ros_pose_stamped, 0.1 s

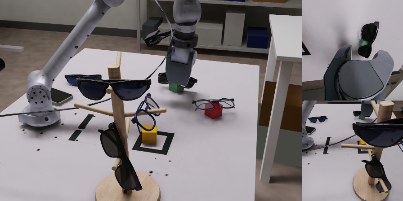R 383 250 79, -8 9 -99, 8 99 8, 80. Camera 547 -857 594, -20 86 -48, 97 23 0
pose: {position: {x: 0.3830, y: 0.2499, z: 0.0794}, orientation: {x: -0.040, y: -0.997, z: -0.043, w: 0.040}}
gripper: {position: 0.0796}

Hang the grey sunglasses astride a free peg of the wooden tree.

pose: {position: {x: 0.3832, y: 0.2577, z: 0.0692}, orientation: {x: -0.040, y: -0.998, z: -0.043, w: 0.039}}
gripper: {position: 0.0801}
